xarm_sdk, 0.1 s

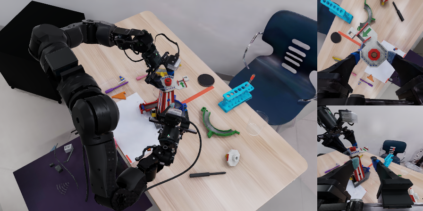R 294 -139 259, 78 63 0, 63 -78 -3, 34. L 334 -17 235, 26 -45 -85, -87 -49 0, 65. Camera -98 -572 1094, 33 47 -82, 83 -56 1
right.set_servo_cartesian([294.1, -139.1, 259.3, -85.3, -88.5, -55.7])
right.set_gripper_position(310)
left.set_servo_cartesian([334.2, -17.4, 235.0, -179.8, -31.3, -60.5])
left.set_gripper_position(587)

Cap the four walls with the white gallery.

right.set_servo_cartesian([294.0, -139.0, 259.1, -87.5, -88.6, -53.4])
right.set_gripper_position(315)
left.set_servo_cartesian([332.2, -17.5, 224.5, -180.3, -30.9, -60.8])
left.set_gripper_position(217)
